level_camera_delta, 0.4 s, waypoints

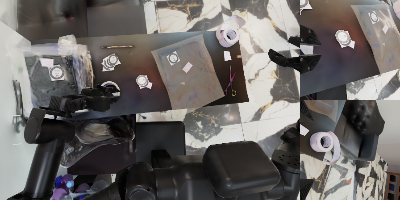R 593 663 295, -42 58 70, 86 0 51, 103. L -78 774 85, 59 77 23, 3 26 -97, 18. Camera 866, 9 99 8, 100 -9 0

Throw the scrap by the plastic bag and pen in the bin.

L445543375485521532488
